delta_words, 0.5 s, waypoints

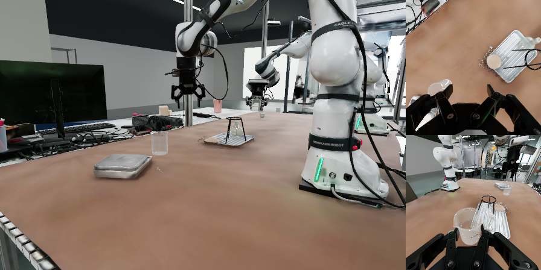R 307 144 1423, -23 48 -85, -97 -1 26, 53. L -63 116 1120, 2 99 14, 97 -6 23, 88. Camera 310, 0 21 98, 100 0 0

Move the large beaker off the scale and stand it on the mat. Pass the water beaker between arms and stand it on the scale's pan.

R left 76 up 35 near 108 tipnear 1 cw 8 tipright 1 close 39 L right 168 up 66 away 81 tipaway 12 cw 24 tipleft 1
